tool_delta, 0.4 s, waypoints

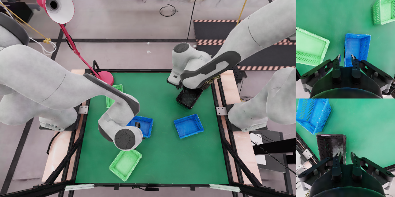R 199 825 425, 18 98 -12, -79 22 58, 35. L -69 818 136, 4 98 21, 17 -21 96, 35. Camera 922, -1 92 40, 100 1 0

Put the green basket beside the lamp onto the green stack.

R535462446501506520490 L536565489498512450500
